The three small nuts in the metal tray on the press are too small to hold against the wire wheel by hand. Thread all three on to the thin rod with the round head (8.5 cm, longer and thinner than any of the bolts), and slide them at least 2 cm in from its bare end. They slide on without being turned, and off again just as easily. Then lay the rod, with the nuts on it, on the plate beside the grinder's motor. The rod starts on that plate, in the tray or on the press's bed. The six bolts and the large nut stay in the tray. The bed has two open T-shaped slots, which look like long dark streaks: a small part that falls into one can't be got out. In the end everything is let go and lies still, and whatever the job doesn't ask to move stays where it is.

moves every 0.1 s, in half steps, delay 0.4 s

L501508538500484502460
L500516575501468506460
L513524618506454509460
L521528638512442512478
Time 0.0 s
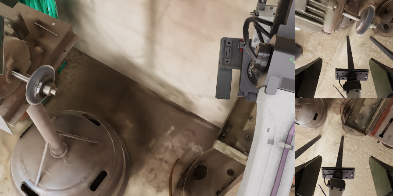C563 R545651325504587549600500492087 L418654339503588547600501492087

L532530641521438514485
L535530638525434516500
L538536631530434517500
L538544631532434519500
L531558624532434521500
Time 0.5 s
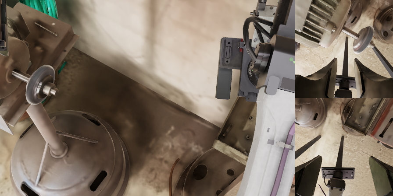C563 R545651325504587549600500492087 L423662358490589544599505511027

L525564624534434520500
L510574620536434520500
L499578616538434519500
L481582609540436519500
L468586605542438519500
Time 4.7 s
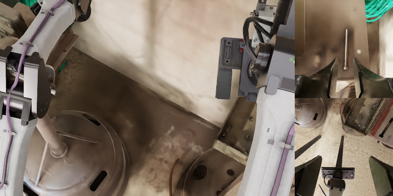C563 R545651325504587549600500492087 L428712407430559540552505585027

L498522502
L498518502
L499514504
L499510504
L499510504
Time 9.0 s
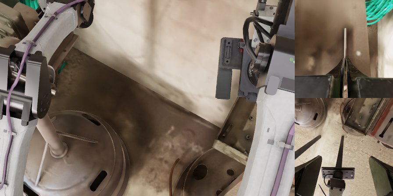C563 R545651325504587549600500492087 L427716409429556542551502586003

L499504494494502499498
L499504494494502499498
L499504494494502499498
L499504494494502499498
R501508506499496506460 L518476497498506498498
R504516511496492511460 L536446499502510500498
R510526521497488519460 L584440503510520500498
R516534530499484527480 L629432507522528500498
R521534535504484532487 L665426504534536498498
R519532539508482533500 L679420502544538494498
R518528541512480534500 L677410498552536484498
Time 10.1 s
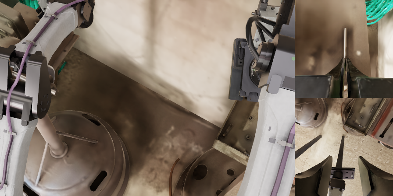C563 R547653326501588548600502492042 L429716408429557542553503585003

R514524542516478534500 L667394502561532477498
R511522541519478535500 L658376496565530468498
R511520539519478535500 L655358494572528458498
R508518535519478535500 L656346484572530450498
R506514533521478535500 L657344478571532444498
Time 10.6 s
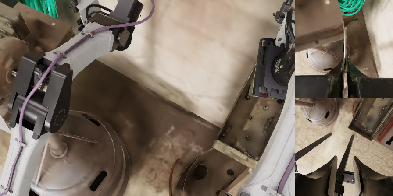C563 R554660331484586548598520497029 L461720401442552563572497569003

R503508530523478535500 L657346469568536439498
R503500526523480535500 L656348465563538436498
R500496524523480535500 L658346461559542432498
R498494521523482536500 L659340457556544431498
R490494514521482539500 L659334449555546433498
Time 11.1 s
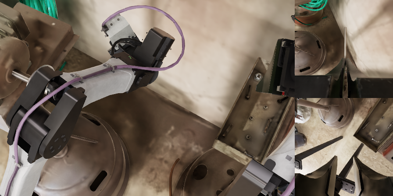C563 R559666336464578552592538507029 L488715389467543584582469548003

R486492511519484539500 L658328443553548433498
R474494515517486536500 L654324433551548436498
R464496517514490530500 L649322424550550438498
R459496518511492524500 L641320413548548440498
R457504520506496521500 L633322405546548443498
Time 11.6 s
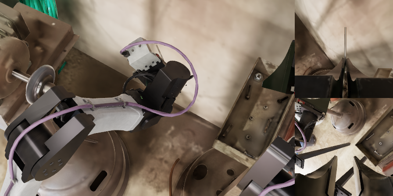C563 R563669340448565556584551519029 L514711375503532595580442517003

R465500519507496515500 L617328393544546443498
R472494513506498513500 L603334386543546445498
R479484508506500511500 L576348393537538448498
R480482504504500511500 L555354402534532451498
R480480502504500511500 L530370440527520458498
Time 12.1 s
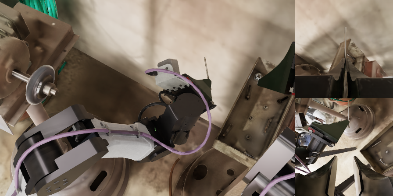C563 R560673343440558556579557525029 L540700357538512592565426483003

R480480500502500512500 L515384469522510465498
R482482499502500510500 L506390491517504469498
R483486497501500508500 L503398495515502473498
R487490496 L502404498514502475498
R491492496 L502406498514502475498
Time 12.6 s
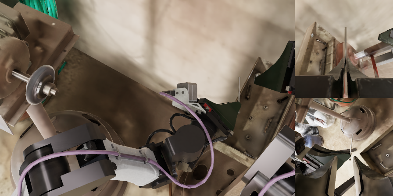C563 R560672344440556557578557526029 L551692340555497583550421464003

R495494495 L502410498512502475498
R497496494 L502418498510502478498
R499498496 L502430498509502482498
L502452500506502489498
L504478499503500493498
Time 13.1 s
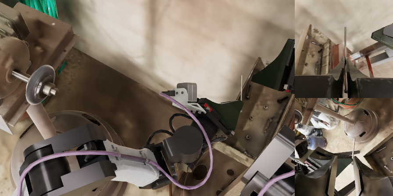C563 R558671345438553557576560527029 L551689340555492583546420462003

L504496501
L502504502
L502508502
L502510502
L502510502
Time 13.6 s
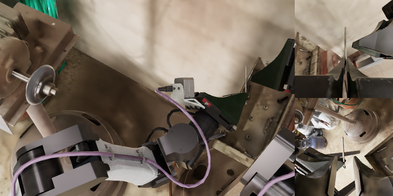C563 R558670344438553557576560526029 L551679340555484582539418458003

L500512502
L500514500
L500514500
L500514500
L500512500
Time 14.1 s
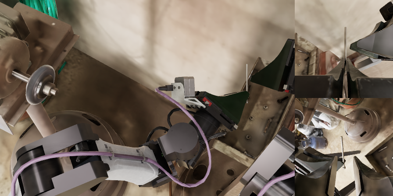C563 R557670344438553557575560526029 L551678340555483582538418458003

L500512500
L500512500
L500512500
L500512500
R494498509504496497500 L500512500
R486496515506494497500 L500512500
R483494519507492495500 L500512500
R485494519507494495500 L500512500
R491498520507496495500 L500512500
R493502520508498497500 L500508500
R494506521508500497500 L500506500
R495506519506500497500 L500504500
R493508518 L500504500
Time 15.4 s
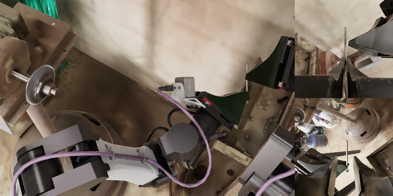C563 R554670345436553555575560529029 L551678340555483582538418458003

R493508516 L500504500
R494508513 L500504500
R498508509 L500504500
R499506506 L500504500
R499506506 L500504500
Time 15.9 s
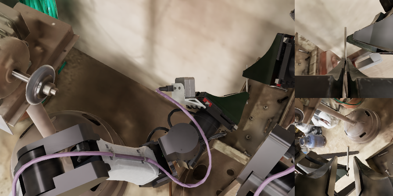C563 R553670348436553556575558531029 L551679340555484582539418458003

R499504504
R499504504
R499502504
R499496504
R498494502
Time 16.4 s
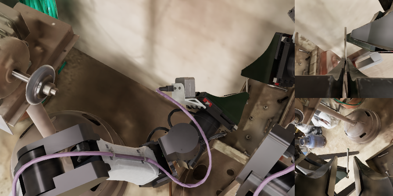C563 R553671348436553556575558531029 L551679340555484582539418458003

R498494500
R498496498
hold
hold
hold
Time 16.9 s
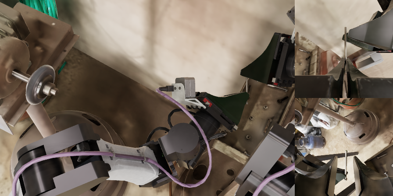C563 R553672349437553556576558531029 L551679340555484582539418458003

hold
R500502500500500500472
R500500500500500500472
R500500500500500500487
R497498496
R497498496
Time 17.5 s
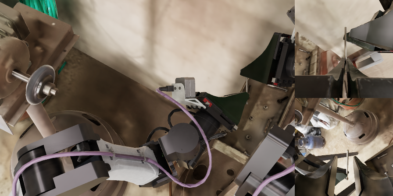C563 R553671349437553556576558531014 L551679340555484582539418458003

R497498496
R497498496
R497498496
R497498496
R497498496
R497498496
R497498496
R497498496
R497498496
R497498496
R497498496
R497498496
R498498498
R498498498
R498498498
R498498498
R498498498 L500502500500500502523
L500502500500500502523
L500502500500500502517
R510502510505502493499 L500492500
R512504512506502491499 L498490500
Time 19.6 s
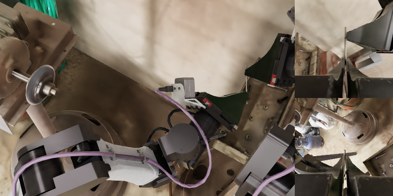C563 R553672349437553556576557532002 L551679340554484582539418458007

R512504512506502491499 L498490500
R512504512506500491499 L500490500
R512504510506500491499 L500490500498510500500
R509504506503500493499 L502490502495518505500
R507504503 L504492499488528512500
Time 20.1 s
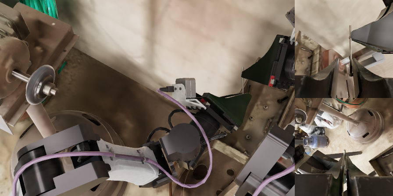C563 R551671347435552555573561530002 L551681340555486583541418459024

R504504501 L500482502484534515500
L500480502481538520500
L500480500481538520500
L500482502479538520500
L502480502479538520500
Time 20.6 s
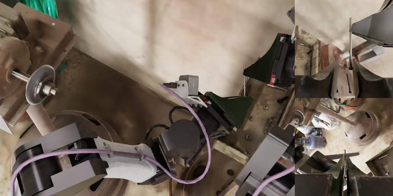C563 R552671349436552557575558531002 L553682339565492576540419457024

L500480502479538520500
L500478500479538520500
L496476501483532517500
L494474501486526515500
L492472501492514510500
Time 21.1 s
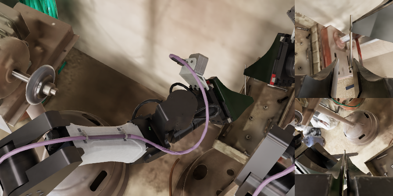C563 R553672349437553557576557532002 L554684339582510556540420456024

L491472506497506505500
L491470506
L491470508
L492470510
L492468510
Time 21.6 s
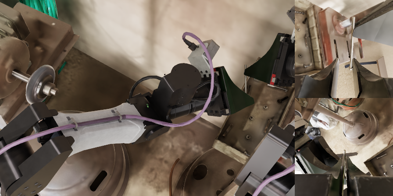C563 R553672349437553557576557531002 L555684338589522541540419457024

L492470510
L494470509
L496472511506498497500
L498474511505498495500
L501476508505498495500
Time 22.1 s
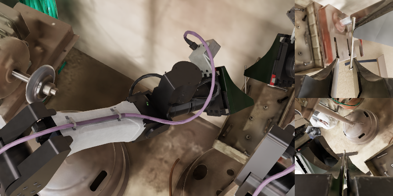C563 R553672349437553556576558531002 L554684338589524540541419458024

L505480503503498495500
L506484501503500495500
L506488499
L506490497
L504492497
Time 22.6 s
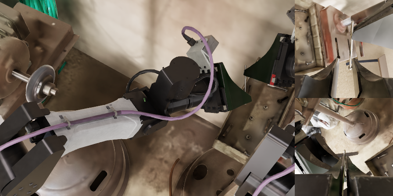C563 R553671349437553556576558531002 L553682339588524540542420457024

L504492497
L504492497
L504492499
L502494500
L502492500
L502492500
L502494502
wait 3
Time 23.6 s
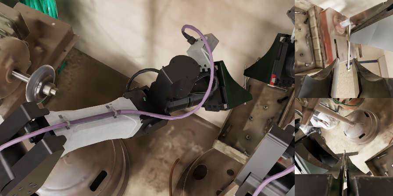C563 R553671349437553556576558531002 L553681340588523541541420457024

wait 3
L500504498
L500504500
L500504500498500500476
L500504500498500500476
L500504498498500500489
L500506498
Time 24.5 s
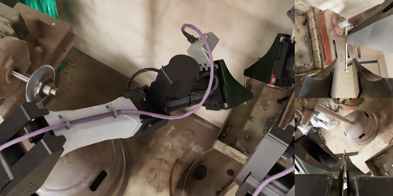C563 R553671349437553556576558531002 L553680340589522541540420456024

L500506498
L498506500
L498504500
L500506498
L500504498
L500506498
L498506500
L498504500
L498504500
L500504498
L500504498
L500506498
L500504500
L500504498
L500504498
L500504498
L498504500
L498504500
L500504500
L500504498
L500504498
L500504500
L500504500
L498504500
L500504500
L500504500
L500504498
R500500500500500500529 L500504498
R500500500500500500529 L500504500
R500500500500500500522 L498504500
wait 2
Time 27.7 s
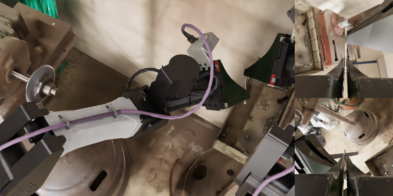C563 R553671349437553556576558531008 L554680340589522541540419457003

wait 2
R528484477501502496500
R556468453501502494500
R576484449497504474500
R581516453491508461500
R567554463482508448500
R564566474481508438500
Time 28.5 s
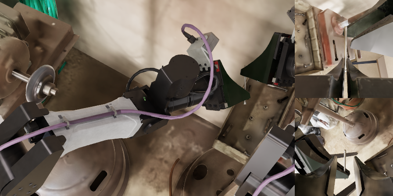C563 R556669348438553558577554533030 L554680340589522541540419457003

R571580487479510429500 L495492519515502495498
R576586502478512423500 L493482538529504491498
R565612512471516430500 L485466562546504484498
R558634518466520437500 L479454583559502477498
R545646514464524446500 L472490593563500478498
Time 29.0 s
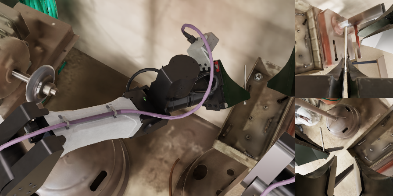C563 R569676342456569558590536525030 L553680340589522541540419457003

R537648514465526452500 L474532592564500484498
R525652506466526459500 L480586571556506494498
R518662499465526466500 L489612551549510499498
R508662486466526470500 L496620521545520504498
R503656481468524471500 L502618502544526506498
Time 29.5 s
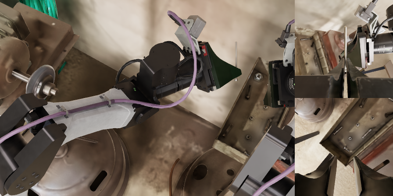C563 R571700344481589542598512519030 L548677356588502547535431437003

R508634486479520475500 L501618484545534510498
R517616493488516478500 L501622473545540512498
R526572497494514481500 L499612464549548511498
R526540499497510482500 L501602459552552509498
R522518498497508484500 L499574462558554504498
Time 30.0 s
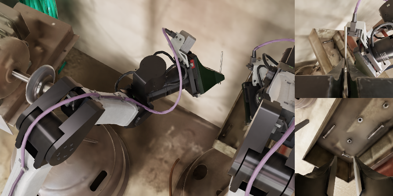C563 R567730342493597524599505510030 L545704362592500540533446423003

R517514493496508487500 L499556464560554497498
R514514487494508489500 L495540470558546494498
R512514486492506489500 L490536477553538492498
R509514484492506491500 L491524485539526493498
R506510489493504493500 L497512492527518493498
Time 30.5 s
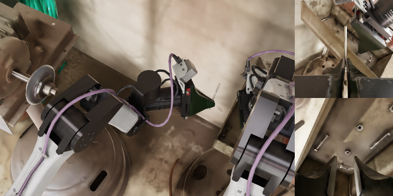C563 R568737343497597525600501507030 L544726355599504513514467407003

R502510491495502497500 L502504498519512494498
R501506496 L502504502515508493498
L500508502511506496498
L500510502509504496498
L498512502506504497498
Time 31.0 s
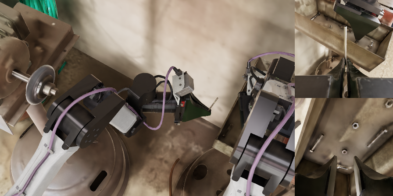C563 R570739342502597522600497504030 L543730352600501499499484401003

L498508502
hold
hold
hold
hold
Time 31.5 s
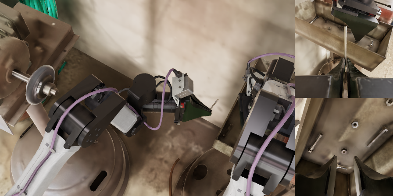C563 R570739341503598522600496504030 L543731352600499496496489401003

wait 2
R500510502498500502500
R502522502494500503500
R503518504
R503510508
R506498513502500500500
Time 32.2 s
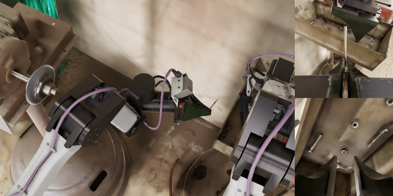C563 R570739341503598521600497504030 L543730352600498496496489401003

R507496515
R506498513502500500500
R506502511500500500500
R506502511
R506504509500500500500
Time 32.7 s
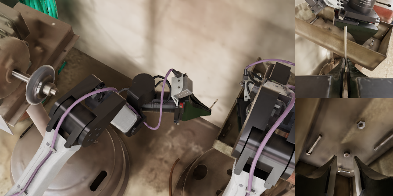C563 R569744339500599516600499504030 L543730352600498496496489401003

R504504509500500502500
R504504509
R504504509
R506504509
R506504509
